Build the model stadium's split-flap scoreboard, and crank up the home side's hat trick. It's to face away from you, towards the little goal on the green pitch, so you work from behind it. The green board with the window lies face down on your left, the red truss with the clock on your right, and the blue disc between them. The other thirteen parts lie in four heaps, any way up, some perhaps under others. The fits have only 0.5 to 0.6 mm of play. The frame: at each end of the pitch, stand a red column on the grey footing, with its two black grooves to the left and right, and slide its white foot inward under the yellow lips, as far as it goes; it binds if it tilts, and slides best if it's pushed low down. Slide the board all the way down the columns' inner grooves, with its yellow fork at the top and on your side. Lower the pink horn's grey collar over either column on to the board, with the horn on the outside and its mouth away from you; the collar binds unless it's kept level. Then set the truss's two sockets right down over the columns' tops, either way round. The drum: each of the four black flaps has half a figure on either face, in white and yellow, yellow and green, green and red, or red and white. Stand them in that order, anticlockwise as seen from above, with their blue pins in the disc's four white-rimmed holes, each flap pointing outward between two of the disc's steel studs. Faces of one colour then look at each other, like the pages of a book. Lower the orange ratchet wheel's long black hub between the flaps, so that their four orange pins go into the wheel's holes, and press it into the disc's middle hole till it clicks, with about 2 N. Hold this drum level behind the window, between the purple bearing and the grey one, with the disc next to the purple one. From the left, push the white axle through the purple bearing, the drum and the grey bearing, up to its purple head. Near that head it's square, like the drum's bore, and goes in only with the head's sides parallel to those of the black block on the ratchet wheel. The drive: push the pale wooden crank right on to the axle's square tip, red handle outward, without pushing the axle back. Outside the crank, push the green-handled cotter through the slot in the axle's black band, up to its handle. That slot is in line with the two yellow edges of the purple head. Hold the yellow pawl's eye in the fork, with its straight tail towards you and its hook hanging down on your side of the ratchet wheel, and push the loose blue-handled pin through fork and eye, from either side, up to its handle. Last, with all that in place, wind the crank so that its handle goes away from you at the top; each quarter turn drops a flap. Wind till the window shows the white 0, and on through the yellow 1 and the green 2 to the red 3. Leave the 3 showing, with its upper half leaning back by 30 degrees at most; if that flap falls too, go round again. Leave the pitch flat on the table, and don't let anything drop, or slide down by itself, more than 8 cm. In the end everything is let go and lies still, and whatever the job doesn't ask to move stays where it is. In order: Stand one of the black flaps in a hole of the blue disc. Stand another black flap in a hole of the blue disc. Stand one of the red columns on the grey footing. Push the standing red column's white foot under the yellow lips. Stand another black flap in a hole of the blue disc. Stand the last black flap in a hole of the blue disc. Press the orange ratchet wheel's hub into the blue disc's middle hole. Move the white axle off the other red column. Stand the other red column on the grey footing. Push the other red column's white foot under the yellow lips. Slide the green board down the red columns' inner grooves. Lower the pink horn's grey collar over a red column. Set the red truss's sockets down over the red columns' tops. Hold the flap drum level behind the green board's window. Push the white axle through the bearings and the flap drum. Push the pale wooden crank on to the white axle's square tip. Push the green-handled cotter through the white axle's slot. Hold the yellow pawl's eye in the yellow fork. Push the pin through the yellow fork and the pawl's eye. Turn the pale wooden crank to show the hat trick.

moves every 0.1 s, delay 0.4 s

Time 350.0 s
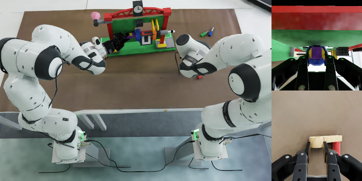C566 R590769408542590508571472436028e597631321 L485732445580500560500400500033e408637337

R484472525477466513490
R482475527477464515490
R480479529477462516490
R478482530478462517490
R477484531479461518490
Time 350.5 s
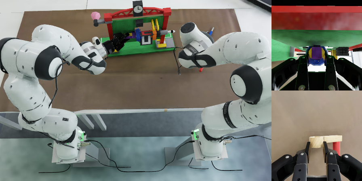C566 R587760415533594504588471463028e598631320 L485732445580500560500400500033e408637337

R476484531480461520490
R476483532482461521490
R476482532483461523490
R476481533485460524490
R476480533486460525490
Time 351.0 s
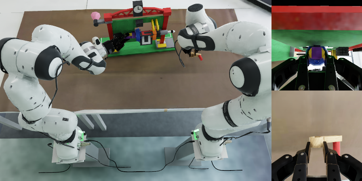C566 R582752424518598492597483515028e599632326 L485732445580500560500400500033e408637337

R477480533488460526490
R477479534490461527490
R477479534492461529490
R476478534493461530490
R476477534494461531490
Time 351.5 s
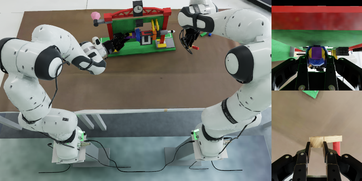C566 R576745434502598480579511561028e599635339 L485732445580500560500400500033e408637337

R475477534496462532490
R476478533497465532490
R477479531498468530490
R481482525499475525490
R483484520499481521490
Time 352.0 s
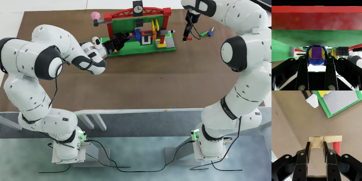C566 R570738444487594468535534587028e600641352 L485732445580500560500400500033e408637337

R486487512499488516490
R488488506498493512490
R490489503498496510490
R492489501499497509490
R492490500499497508490
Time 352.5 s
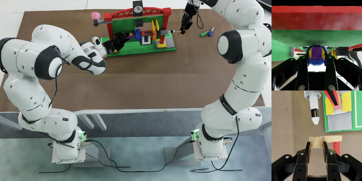C566 R566735453476589461497540592028e602649364 L485732445580500560500400500033e408637337

R493490500499497508490
R495492500499498507490
R497495501499498505490
R498499501
R498501501
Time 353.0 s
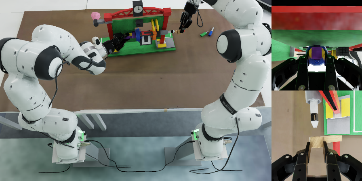C566 R564733454474588460492540591028e602651366 L485732445580500560500400500033e408637337

R498502500
hold
hold
hold
hold
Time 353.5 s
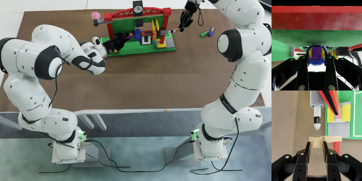C566 R564732454470586458488540591028e603652367 L485732445580500560500400500033e408637337

R501499500500501497490 L499499500
R500499500501502496490 L499498501500500501490
R499499500501502496490 L499498501
R498499499500502495490 L499498501
R496499499501502495490 L499498501
R495499499501502495490 L499498501
R496500499501502496490 L499498501
R497500500501502496490 L499498501
R499500500501502496490 L499498501
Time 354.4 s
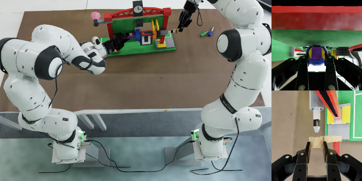C566 R562732454470585458488540591028e603652367 L485732445580500560500400500033e408637337

R499500500501502496490 L499498501
R499500500501502496490 L499498501
R499501501501502496490 L499498501
R499501501501502497490 L499498501
R500501501501502497490 L499498501
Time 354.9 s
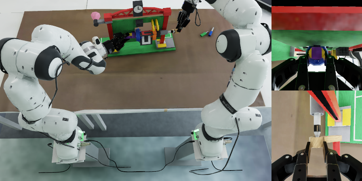C566 R560732453470586458489541591028e602652367 L485732445580501560501400500033e408636337

R500501501501502497490 L499498501
R500501501501502497490 L499498501
R498501501501502497490 L499498501
R495501501501502497490 L499498501
R493500501501502497490 L499498501
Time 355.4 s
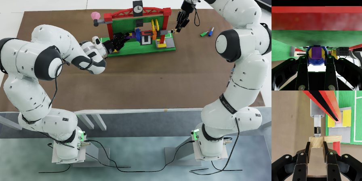C566 R559732453471586457489541590028e602652367 L485732445580501560501400501033e408636337

R491500500501502497490 L499498501
R490500500501502498490 L499498501
R488500500
R486500500
R485500499
R483500499
R482499499
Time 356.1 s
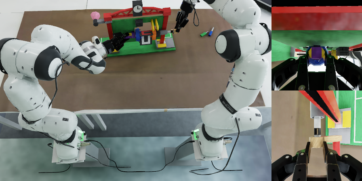C566 R557732453471586457489541590028e601652367 L485732445580502560502400500033e408636336

R481499498
R481499498500501500490
R483499498
R485499498
R484499498498502500490 L501499500
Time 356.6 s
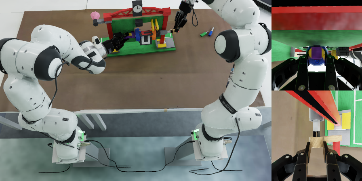C566 R555732453471586458489541591028e600652367 L485732445580502560502400500034e408636336

R483499498497502499490 L502498500
R483499498496502499490 L502498500
R483499498495502499490 L505498499500501499490
R485499498495502499490 L507498498
R487499499495501500490 L509497498
